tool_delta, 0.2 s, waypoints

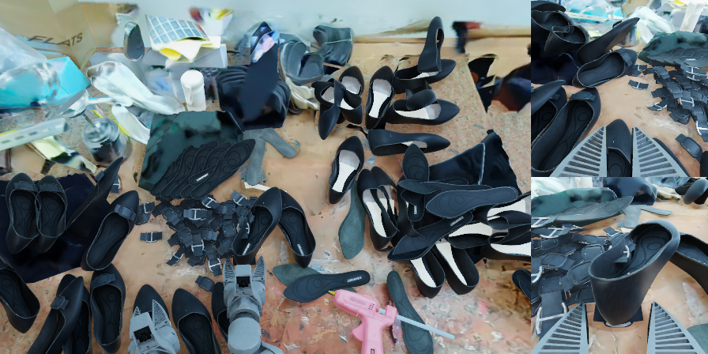R -51 1260 434, -4 61 79, 100 0 5, 81. L -275 1148 277, -32 64 70, 91 1 41, 30. Camera 1277, 0 87 49, 100 -1 0

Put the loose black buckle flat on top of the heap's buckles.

R501500501500500500489 L500500500500500500501
